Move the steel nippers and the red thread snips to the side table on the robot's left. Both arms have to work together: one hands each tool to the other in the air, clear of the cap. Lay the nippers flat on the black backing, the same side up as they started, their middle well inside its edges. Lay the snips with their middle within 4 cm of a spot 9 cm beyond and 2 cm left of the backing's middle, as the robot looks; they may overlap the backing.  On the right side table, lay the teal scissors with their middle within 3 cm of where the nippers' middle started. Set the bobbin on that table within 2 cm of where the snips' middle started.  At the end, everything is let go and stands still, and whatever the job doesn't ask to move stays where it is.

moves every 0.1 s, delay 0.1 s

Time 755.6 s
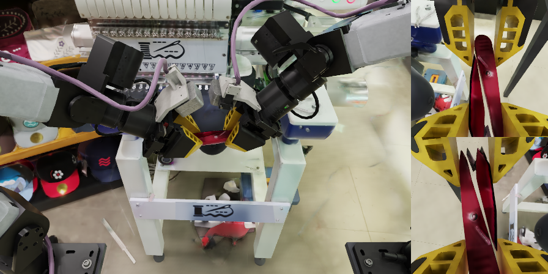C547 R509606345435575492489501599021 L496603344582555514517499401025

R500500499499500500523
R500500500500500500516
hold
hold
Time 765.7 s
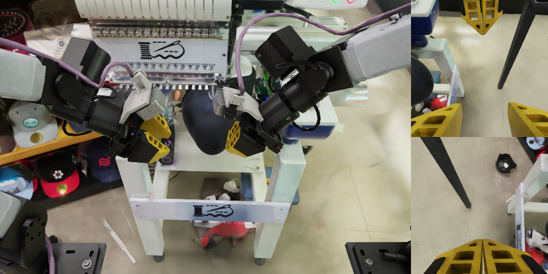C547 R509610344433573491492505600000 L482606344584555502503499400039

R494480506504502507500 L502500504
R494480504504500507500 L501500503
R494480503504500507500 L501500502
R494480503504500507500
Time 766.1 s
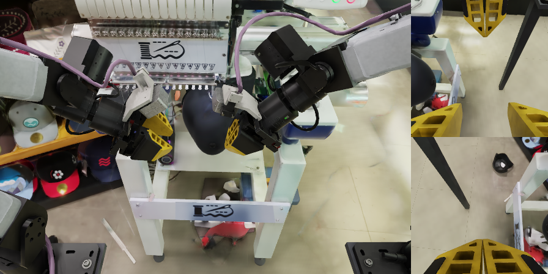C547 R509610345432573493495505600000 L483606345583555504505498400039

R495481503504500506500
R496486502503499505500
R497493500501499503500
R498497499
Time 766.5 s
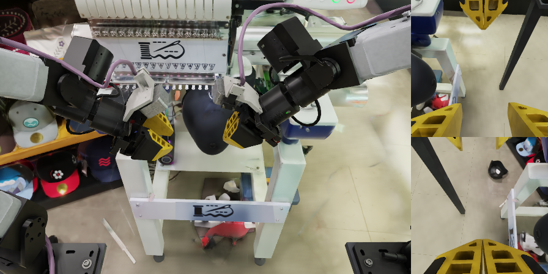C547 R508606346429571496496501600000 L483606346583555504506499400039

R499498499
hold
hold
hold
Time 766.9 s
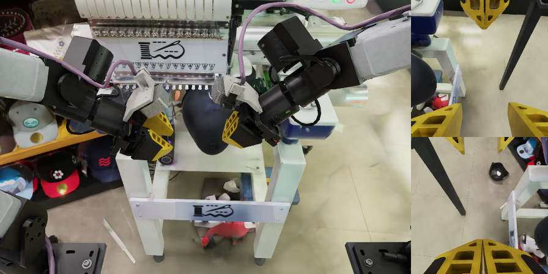C547 R508606346428570495495501600000 L483606346583555504506499400039

hold
R513500506500500499514
R526499511500500498513
R546499518500499497532
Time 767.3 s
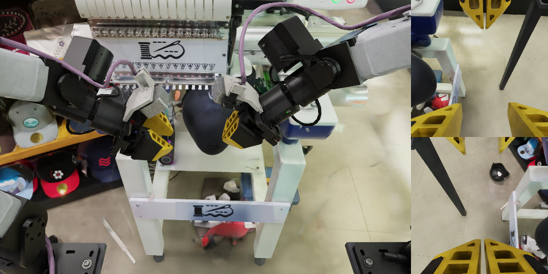C547 R509606346428570495495502600007 L483606346583555504506499400039

R559498521501498496522
R564498520501496495533
R565498516500493495522
R560501513499491495534
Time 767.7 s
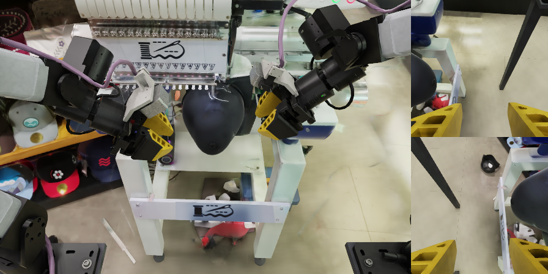C547 R527604357430572500501500600050 L483606346583555504506499400039

R556507511497491495523
R552514511496491496521
R549517514495491497510
R545524527496491498505
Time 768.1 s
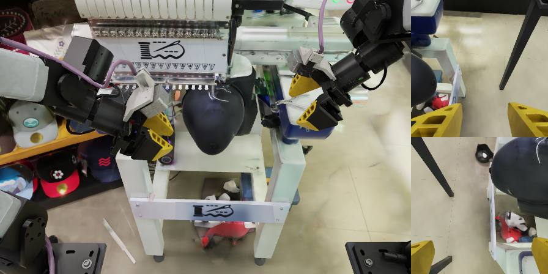C547 R546605367433575501500499600084 L483606346583555504506499400039

R541531537496491499500
R531536543496492500500
R523537545496493500500
R510528534496494500500
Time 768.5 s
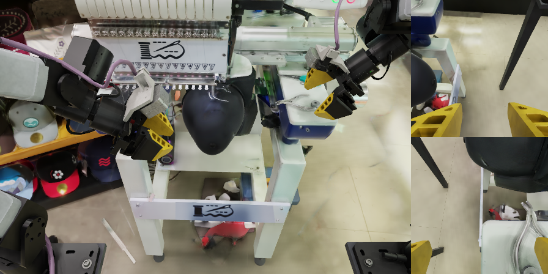C547 R559614385434575499496498600087 L483606346583555504506499400039

R502520524496495500500
R500511505494497500500
R499508495493497500500
R500508488492498500500
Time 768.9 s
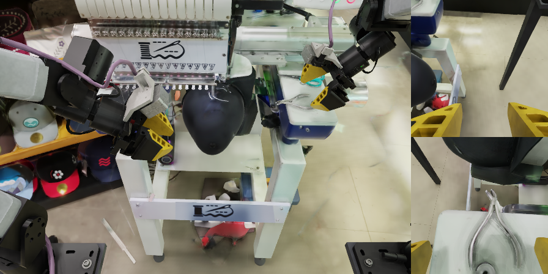C547 R560618396434575499493495600087 L483606346583555504506499400039

R500509487492498500500
R500510488492498500500
R500509488493498500500
R500508490494499500500
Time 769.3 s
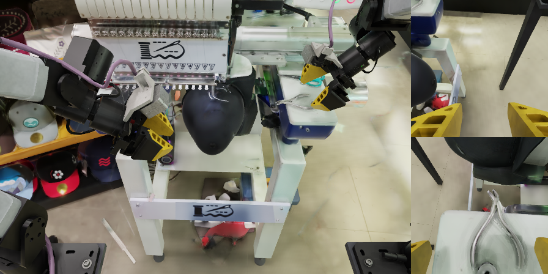C547 R560619395434575497492497600087 L483606346583555504506499400039

R500504493496499500500
R500502495
R500502497
hold
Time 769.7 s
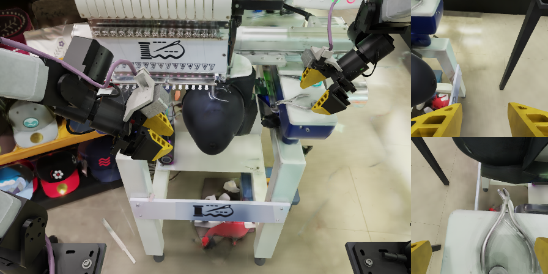C547 R560620393434575493491501600087 L483606346583555504506499400039

hold
hold
R501504511
R502508521
R502514522
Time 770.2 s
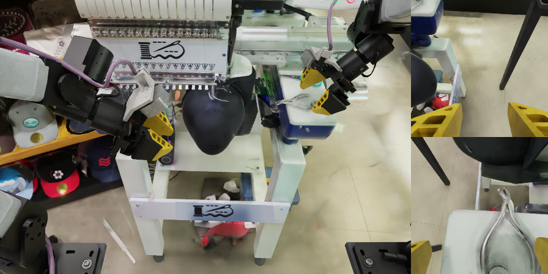C547 R560621395434575493491502600087 L483606346583555504506499400039

R501518516
R501516507
R501513507
R501506507503501500500
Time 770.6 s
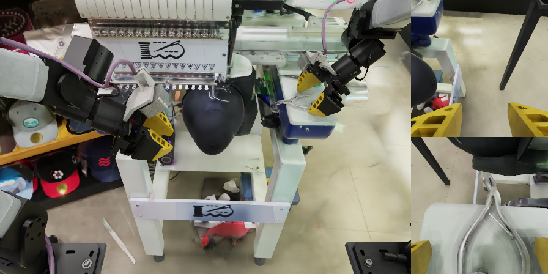C547 R560627398434575491491505600087 L483606346583555504506499400039

R500502507504501500500
R500501506503501500500
R500501504
R500500503
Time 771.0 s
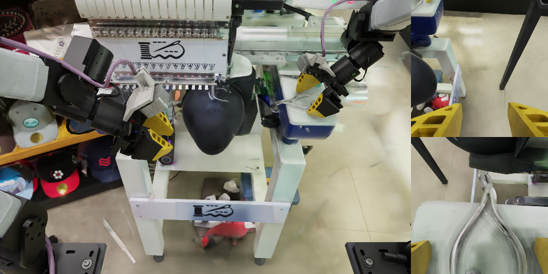C547 R560628399434575492491503600087 L483606346583555504506499400039

R500500503
hold
hold
hold
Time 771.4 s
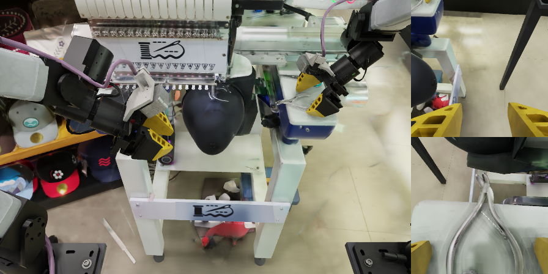C547 R560628400434575493491501600087 L483606346583555504506499400039

hold
hold
hold
R499502499
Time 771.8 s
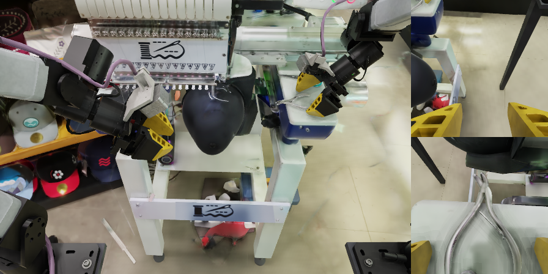C547 R560628400434575494492501600087 L483606346583555504506499400039

R499503499
R500504499
R500505499
R500507499
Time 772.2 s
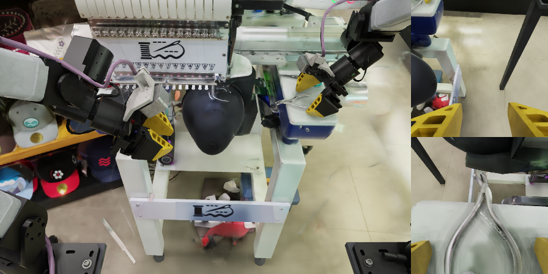C547 R560628400434575494492501600087 L483606346583555504506499400039

R500500500
R500500500500500500500
hold
hold
R500501499500500500481
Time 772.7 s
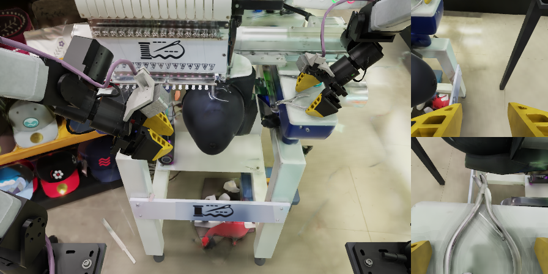C547 R560628400433574494492501600087 L483606346583555504506499400039

R500502499500500500481
R500502499500500500460
R501502499500500499460
R501502499500500499460
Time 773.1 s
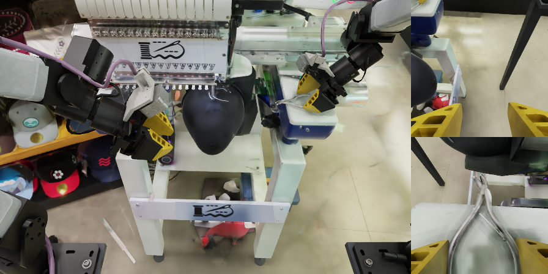C547 R560628400433574494492501600055 L483606346583555504506499400039

R501502499500500499460
R502502499500500499460
R502502499
R501502499
R501502499
R501502499
R501502499
R501502499
R501502499
R502502499
R502502499
R502502499
R501493495
R501484491
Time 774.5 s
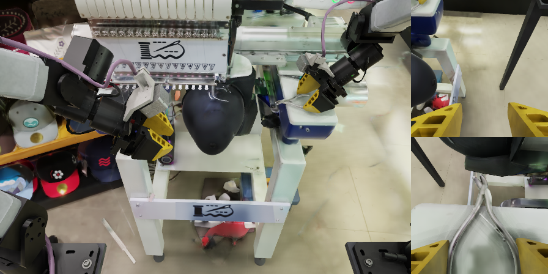C547 R560628400432573494493501600055 L483606346583555504506499400039

R500478489
R501471490
R500467482
R500466473
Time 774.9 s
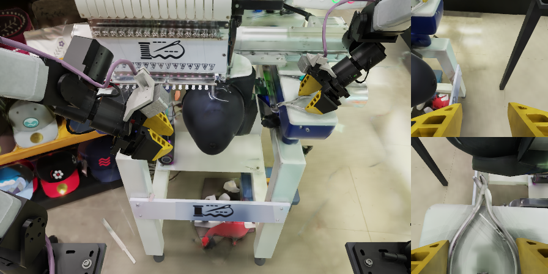C547 R560626397433574493493503600055 L483606346583555504506499400039

R495462461
R491457458
R481459451503500499490
R471463445503500499490
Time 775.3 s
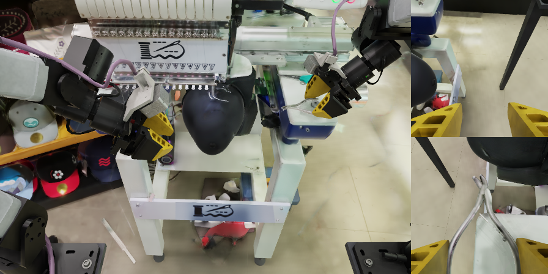C547 R559617383434574492493504600055 L483606346583555504506499400039

R455471446
R446477453503502500490
R438482465504504501490
R433484473504506501490
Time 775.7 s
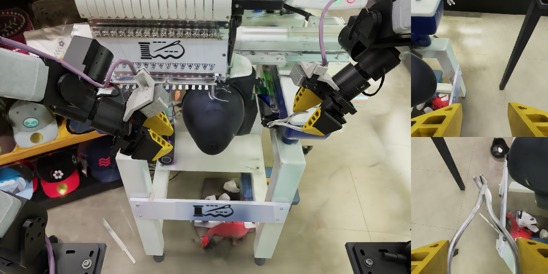C547 R545610361436576489489505599055 L483606346583555504506499400039

R430485481504507502490
R428485485504508502490
R434485489504509503490
R439484493504510503490
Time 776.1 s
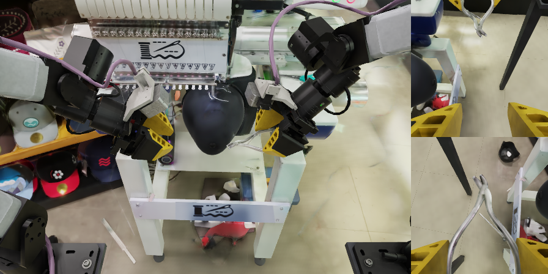C547 R523610347438577487486506599055 L483606346583555504506499400039

R455483501504510504490
R468483507505509505490
R480484513505507505490
R486485514505505505490
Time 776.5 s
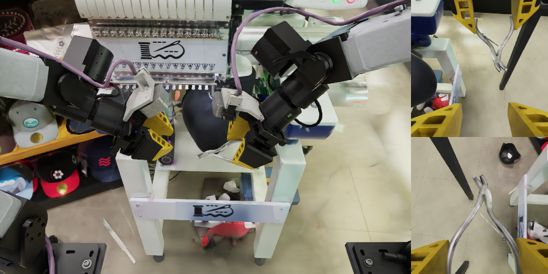C547 R511609342439578489491507599055 L483606346583555504506499400039

R489485512505503505490
R489485510506501505490
R489485510506500505490
R489485509506500505490
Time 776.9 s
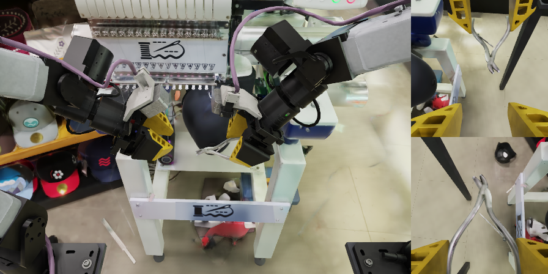C547 R510609343438578492495507600055 L483606346583555504506499400039

R491486509505500505490
R492487508504500504490
R495490505503500503490
R498494502
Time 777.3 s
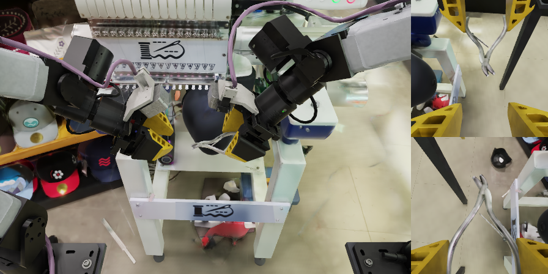C547 R508607345436577494495503600055 L483606346583555504506499400039

R500497500
hold
hold
hold
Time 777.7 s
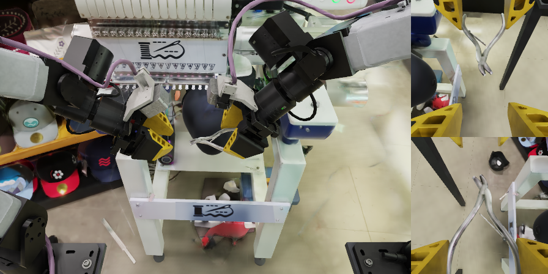C547 R508606346435576496495501600055 L483606346583555504506499400039

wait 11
L511501500
L521501501
L528501502
L528500507
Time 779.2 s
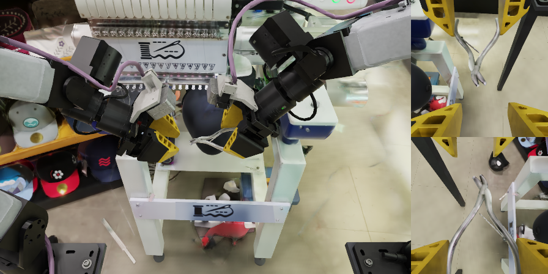C547 R508606346435576496495501600055 L487606344583555501502498400039

L525499510502496500500
L523498512502496500500
L516496513503496499500
L509495512503496499500
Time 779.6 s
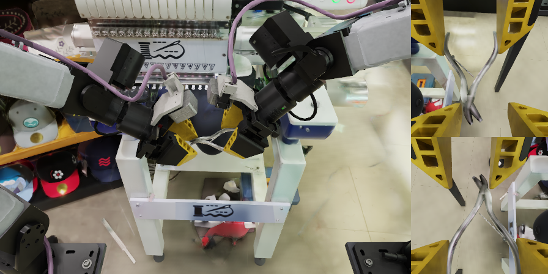C547 R508606346435576496495501600055 L495607343583556499501496400039

L503496510503496499500
L502497508503497499500
L502497507503498499500
L502497506503498499500
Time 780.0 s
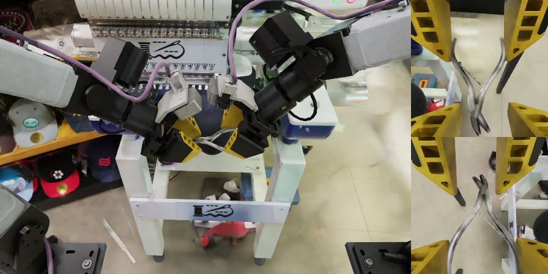C547 R508606346435576496495502600055 L496607345583556501504497400039

L501498505
L501499503
hold
hold
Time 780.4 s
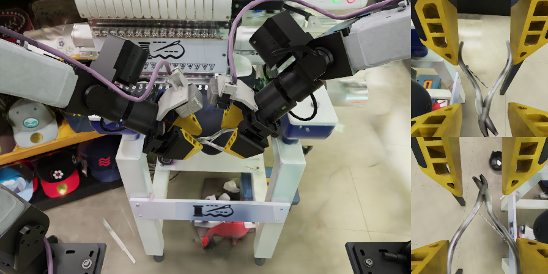C547 R508606346435576495495502600055 L496606346583555504505499400039

hold
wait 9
L500502499
L501503498
L501502499
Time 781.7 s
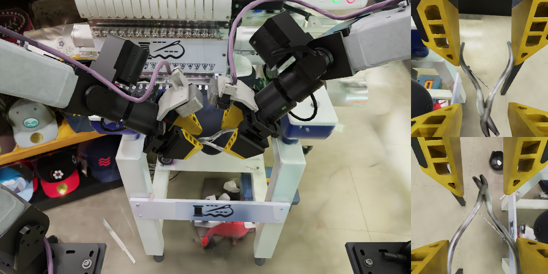C547 R508606346435576495495502600055 L497606346583555504505499400039

hold
hold
hold
hold
L500501501500500501461
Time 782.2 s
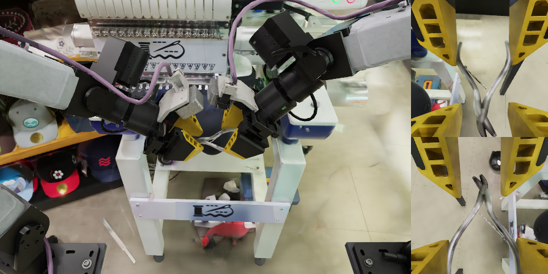C547 R508606346435576495495502600055 L497607346584555504505499400039

L500501501500500501461
L500501501500500501483
L500501500501501500484
L500501500501501500485
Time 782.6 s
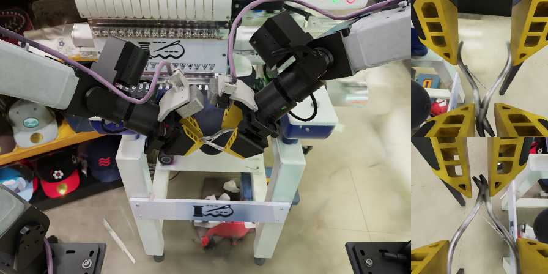C547 R508606346435576496496502600055 L497607346583555504506498400016

L500501500501501500485
hold
hold
R499500499500498501536
R499500498500498501536
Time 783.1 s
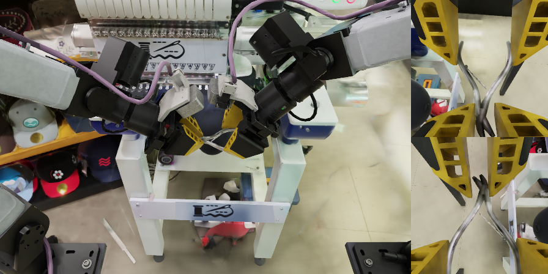C547 R508606346435576496496502600057 L497607346583555504506498400015

R500500499500499500530
hold
R501501502 L500498500
R501501502 L500497500
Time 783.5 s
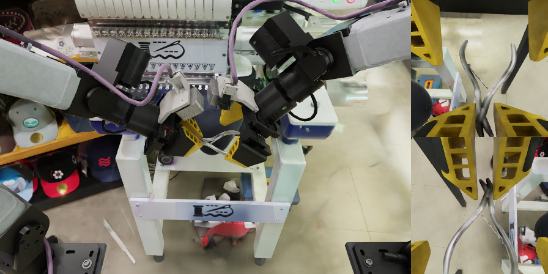C547 R508606345435575494493502600089 L497608346583556504504500400014

L500497500
R513497502 L487498499
R526493503 L473497499
R541491508500506500500 L455498501499497499490
R550492512500510501500 L444499501500495499490
R556498518500517502500 L436502502499492499490
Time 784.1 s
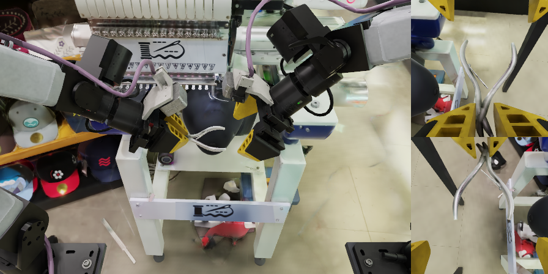C547 R516603348434575499500501600089 L487607349583556509511499401014

R559502524499523503500 L432504501499490499490
R560504529500527503500 L430504503499488499490
R558503533500529504500 L431504503499488498490
R552503535501530505500 L435503509500490498490
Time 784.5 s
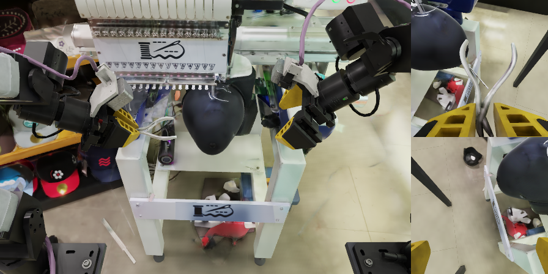C547 R537603356435574517527501596089 L462609354578557525531499405014

R549504538502531505500 L438502517501490497490
R543507539503532505483 L443503526502498497490
R540509542505533504483 L446504532502504497490
R537512545506534503475 L452506541502508497490
